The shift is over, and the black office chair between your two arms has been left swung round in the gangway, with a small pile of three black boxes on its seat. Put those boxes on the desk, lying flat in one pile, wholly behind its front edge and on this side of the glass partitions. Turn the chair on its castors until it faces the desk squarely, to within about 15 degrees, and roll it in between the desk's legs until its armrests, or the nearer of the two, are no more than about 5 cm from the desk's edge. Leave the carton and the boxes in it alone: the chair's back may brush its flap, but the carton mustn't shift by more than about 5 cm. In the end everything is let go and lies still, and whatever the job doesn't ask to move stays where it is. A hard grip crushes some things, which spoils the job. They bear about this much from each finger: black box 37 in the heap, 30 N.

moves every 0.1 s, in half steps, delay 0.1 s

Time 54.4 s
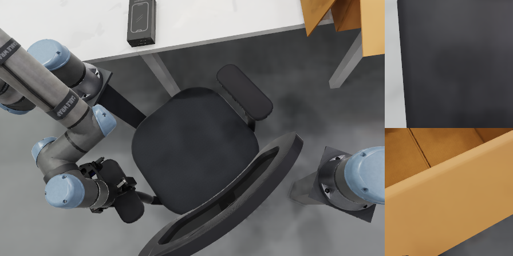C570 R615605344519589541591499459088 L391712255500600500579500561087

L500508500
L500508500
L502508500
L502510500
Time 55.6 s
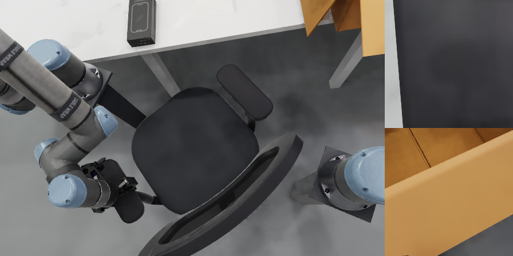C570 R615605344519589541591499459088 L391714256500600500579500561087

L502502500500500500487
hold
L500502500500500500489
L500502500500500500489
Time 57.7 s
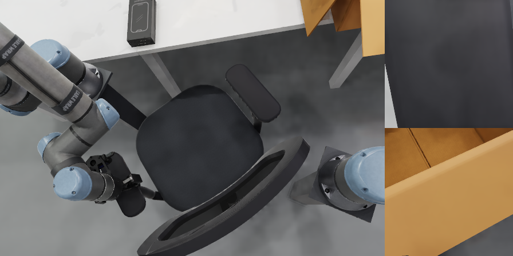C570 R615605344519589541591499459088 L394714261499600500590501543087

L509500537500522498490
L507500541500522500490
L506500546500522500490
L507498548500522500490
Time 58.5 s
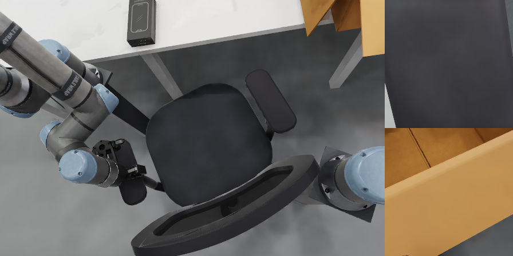C570 R615605344519589541591499459088 L396714271500600500596500528087

L505500548500514500490
L505502548500514500490
L505502550500514500490
L505502548500514500490
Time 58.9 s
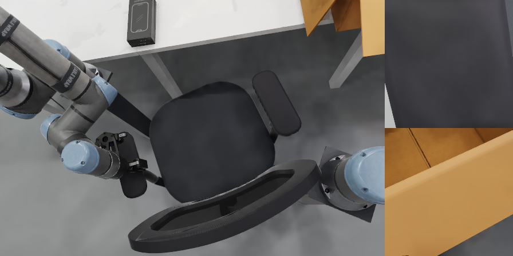C570 R615605344519589541591499459088 L397714277500600500598500521087

L503502549500512500490
L503500549500512500490
L503500551500510500490
L503498551502510500490
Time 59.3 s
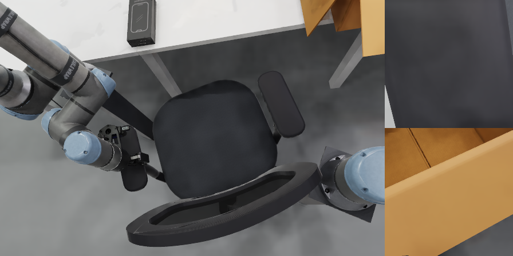C570 R615605344519589541591499459088 L397714282500600500599500516087

L503498551502510500490
L503498551502510500490
L505500548500508500490
L507500548500508500490
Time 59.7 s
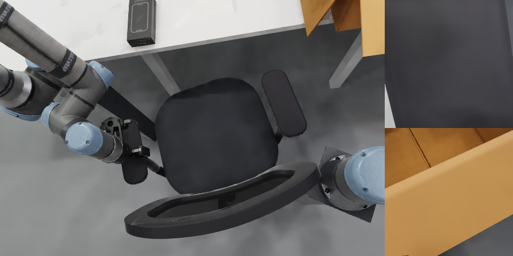C570 R615605344519589541591499459088 L398714289500600500599500512087

L507502548500508500490
L509504549500508500490
L507504550500508500490
L507502550500508500490
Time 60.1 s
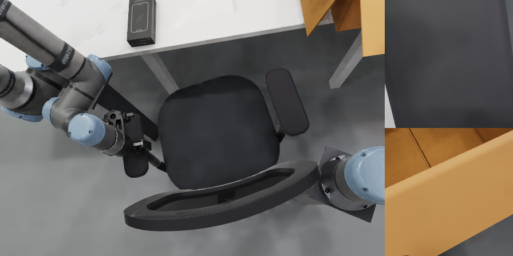C570 R615605344519589541591499459088 L399714294500600500600500509087

L506502552500506502490
L505500548500506502490
L507498548
L509498547500506500490
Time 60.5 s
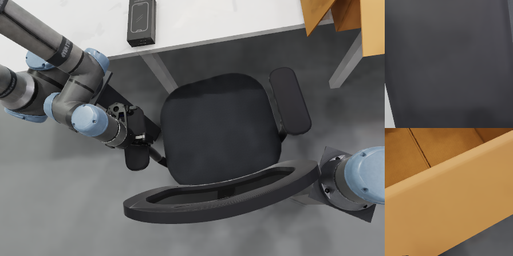C570 R615605344519589541591499459088 L400715300500600500600500506087

L509498547
L511498549500506500490
L513500548
L513502548
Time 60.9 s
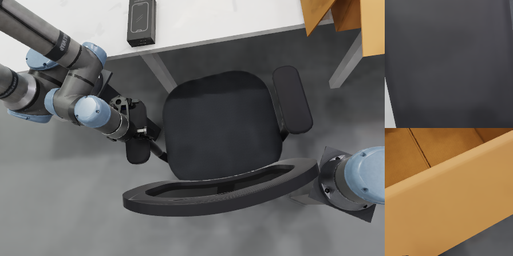C570 R615605344519589541591499459088 L401715306500600500600500504086

L513504546500504500490
L513504546
L513502546500504500490
L513500546
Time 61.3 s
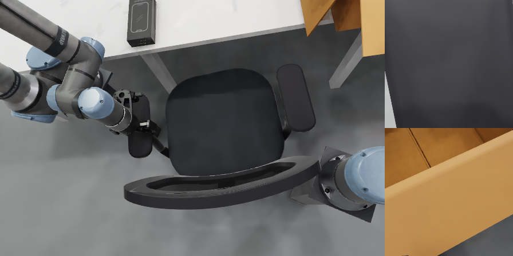C570 R615605344519589541591499459088 L403715311500600500600500502086

L515498548500504500490
L515498548
L517498547502504500490
L517500545
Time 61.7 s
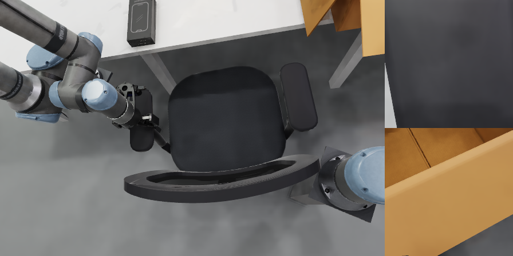C570 R615605344519589541591499459088 L405715317500600500600500501085

L519500545
L519502545
L519504545500502500490
L519504547
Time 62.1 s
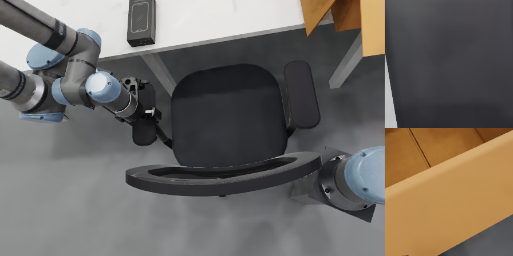C570 R615605344519589541591499459088 L407715322500600500600500500085

L519502547
L519500547
L516498543
L518498543
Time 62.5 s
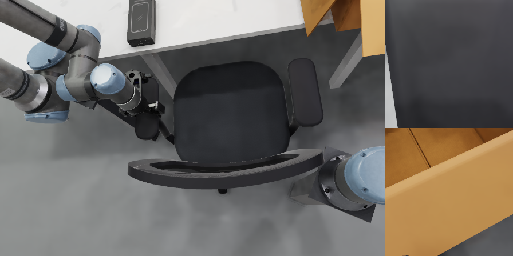C570 R615605344519589541591499459088 L409715328500600500600500499085

L520498543
L522498544
L524500544
L525500546
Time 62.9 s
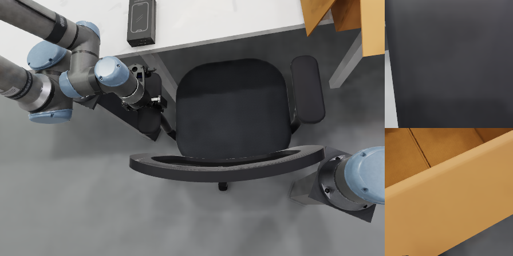C570 R615605344519589541591499459088 L411715333500600500600500499085

L524502544
L524502542
L518500533
L515498529
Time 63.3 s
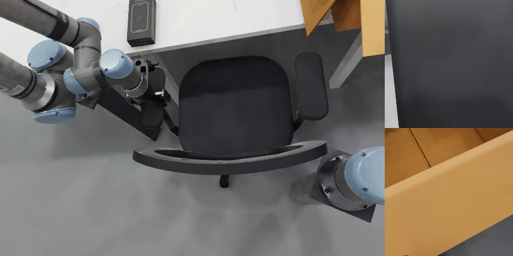C570 R615605344519589541591499459088 L414715338500600500600500499085

L513498528
L513498528
L513498528
L512498526
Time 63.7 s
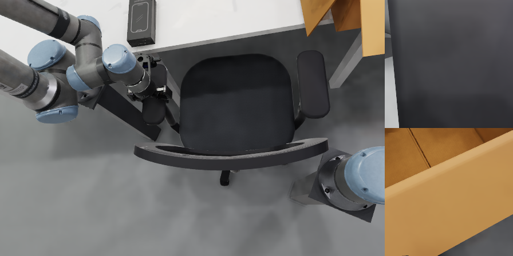C570 R615605344519589541591499459088 L415715341500600500600500499085

L512500524
L511502522
L511502520
L508500519
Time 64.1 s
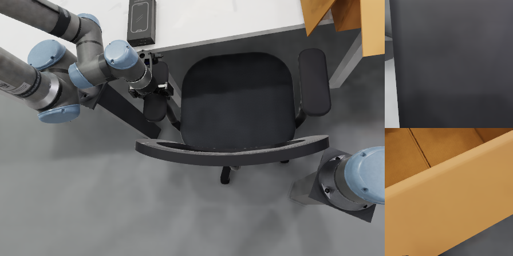C570 R615605344519589541591499459088 L416715343500600500600500499085

L507500515
L505498513500498500490
L505498513
L505498511
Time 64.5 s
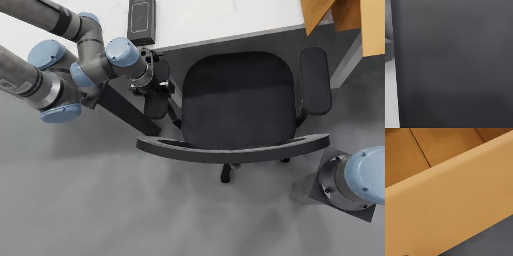C570 R615605344519589541591499459088 L417715345500600500600500499085

L507496511
L507496511
L507496511
L507498511
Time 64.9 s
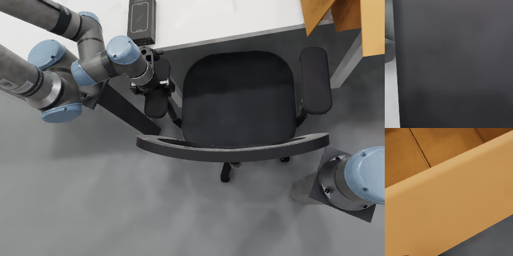C570 R615605344519589541591499459088 L417715346500600500600500499085

L507500511
L509502510
L509502510
L506502509
